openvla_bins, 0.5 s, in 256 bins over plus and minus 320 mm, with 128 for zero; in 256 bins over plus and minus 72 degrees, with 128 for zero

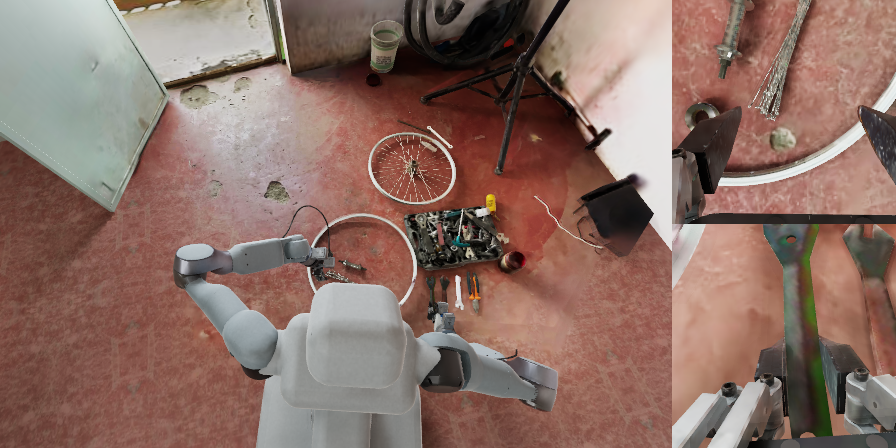R 447 367 1502, 4 -32 95, 100 6 -2, 21. L -35 205 1414, 37 40 84, -6 91 -40, 75. Camera 1557, 0 -40 -92

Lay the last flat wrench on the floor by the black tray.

128 129 131 128 128 128 0 128 128 128 128 128 128 188
